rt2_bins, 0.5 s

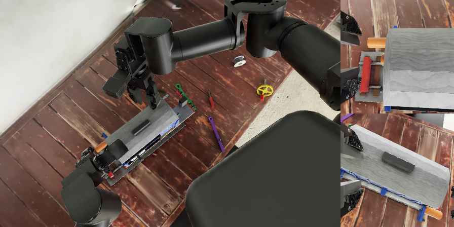R 405 -78 204, -30 23 -93, 93 27 -23, 39. L 413 180 131, 29 -7 -96, -94 14 -29, 39. Camera 180 48 953, 18 -20 -96, -75 -66 0

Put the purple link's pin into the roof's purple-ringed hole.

0 82 115 139 118 111 156 137 97 165 116 124 143 130 130
